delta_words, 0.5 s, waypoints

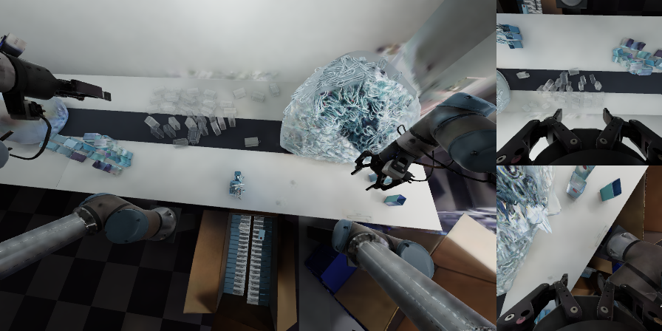R 395 573 125, -29 88 -37, 36 -25 -90, 67. L -488 346 350, 6 88 48, -100 2 9, 88. Camera 1432, -5 95 32, 100 5 0

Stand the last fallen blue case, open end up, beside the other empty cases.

R left 171 down 69 near 9 ccw 28 tipright 17
